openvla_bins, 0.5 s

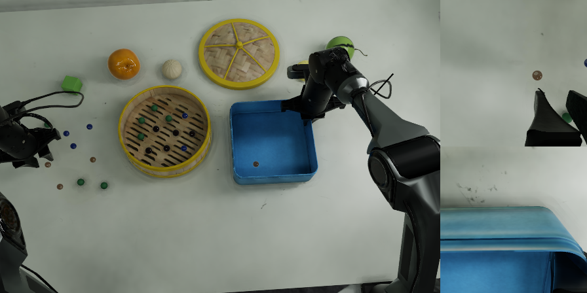R 214 -66 909, 2 43 90, 100 -5 0, 3. L -406 27 842, 4 36 93, 90 -42 12, 28. Camera 855, -1 -35 -94

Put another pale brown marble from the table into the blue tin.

128 128 128 128 128 128 0 128 131 138 128 128 128 71
